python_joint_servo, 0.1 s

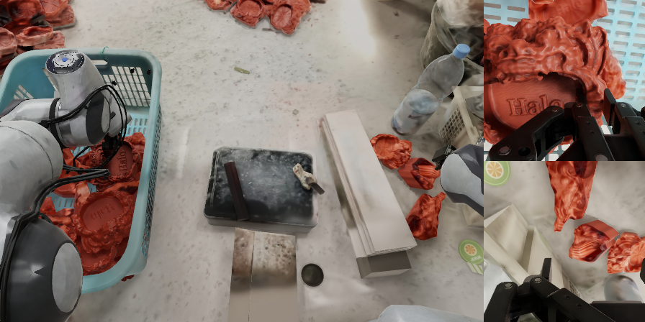R joints -27 -29 -14 -161 -14 147 14, 318 -561 207, 17 -17 -97, 70 72 0, 88. L joints -8 24 1 -108 3 139 88, 662 238 142, 12 3 -99, 98 -12 12, 21. Camera 84 26 954, 47 -11 -88, -24 -97 0
right.servo_j([-0.465, -0.500, -0.236, -2.816, -0.238, 2.558, 0.252])
right.gripper.move(0.088)
left.servo_j([-0.135, 0.411, 0.022, -1.887, 0.046, 2.427, 1.531])
left.gripper.move(0.021)

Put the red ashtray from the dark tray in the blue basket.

left.servo_j([-0.122, 0.427, 0.011, -1.869, 0.008, 2.427, 1.576])
left.gripper.move(0.000)
